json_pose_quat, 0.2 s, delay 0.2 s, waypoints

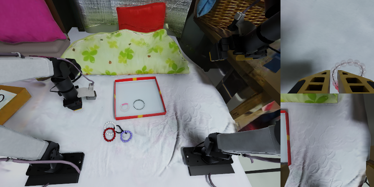R 278 -353 309, 47 0 -88, 1 -100 1, 94. L 236 272 62, -4 1 -100, -93 -35 4, 7. Camera -75 -1 556, 61 -6 -79, -5 -100 3
{"right": {"position": [0.278, -0.353, 0.309], "rotation": [0.001, 0.970, 0.007, 0.243], "gripper": 0.094}, "left": {"position": [0.236, 0.272, 0.062], "rotation": [0.009, 0.823, -0.568, -0.020], "gripper": 0.007}}

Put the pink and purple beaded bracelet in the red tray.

{"right": {"position": [0.278, -0.353, 0.310], "rotation": [0.001, 0.970, 0.007, 0.244]}, "left": {"position": [0.241, 0.269, 0.068], "rotation": [0.002, 0.823, -0.568, -0.012], "gripper": 0.000}}
